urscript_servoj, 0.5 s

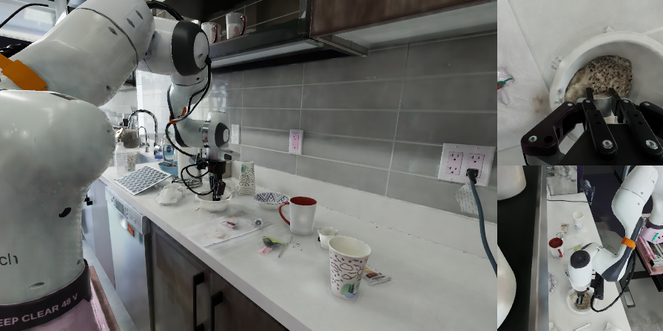R joints 30 45 7 -90 -7 134 55, 557 417 42, -2 0 -100, 25 97 0, 27. Camera 15 -427 396, 63 75 -21, 77 -64 3
servoj([0.5320, 0.7788, 0.1247, -1.5750, -0.1238, 2.3383, 0.9523])
rq_move(178)

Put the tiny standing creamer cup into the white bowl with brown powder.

servoj([0.5443, 0.8038, 0.1157, -1.5501, -0.1281, 2.3452, 0.9732])
rq_move(181)
